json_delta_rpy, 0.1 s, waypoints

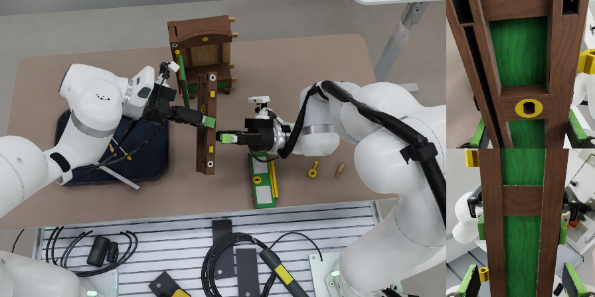R 321 -26 211, -11 92 38, 50 39 -77, 85. L 349 -14 236, -12 -86 -50, -50 -38 78, 73. Camera -163 -29 1156, 43 -2 -90, -8 -100 -1

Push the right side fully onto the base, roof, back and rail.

{"right": {"position": {"x": 0.6, "y": 8.0, "z": 6.0}, "rotation": {"roll": 0.3, "pitch": -0.2, "yaw": 0.4}}, "left": {"position": {"x": 0.3, "y": 0.0, "z": 0.7}, "rotation": {"roll": 0.2, "pitch": 0.0, "yaw": 0.0}, "grip": 0.39}}
